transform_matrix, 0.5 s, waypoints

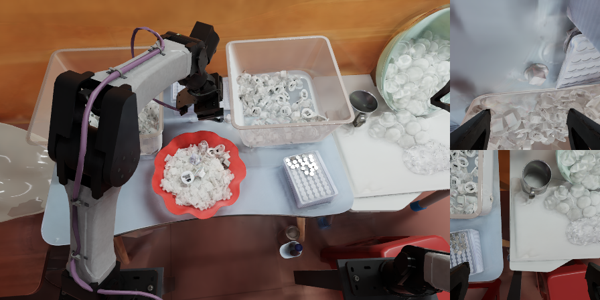R 274 -353 314, 47 0 -88, 2 -100 1, 90. L 429 64 79, 8 -37 -93, 100 -1 9, 59. Camera 23 78 652, 44 -4 -90, -4 -100 2
right matrix: 0.882 0.021 0.471 0.274 0.025 -1.000 -0.003 -0.353 0.470 0.014 -0.882 0.314; gripper: 0.090
left matrix: 0.045 0.996 0.080 0.429 0.929 -0.012 -0.369 0.064 -0.367 0.091 -0.926 0.079; gripper: 0.059

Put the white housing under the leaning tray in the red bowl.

right matrix: 0.882 0.021 0.471 0.274 0.025 -1.000 -0.002 -0.353 0.470 0.013 -0.882 0.314
left matrix: 0.023 0.999 0.045 0.427 0.919 -0.004 -0.394 0.060 -0.393 0.050 -0.918 0.057; gripper: 0.060
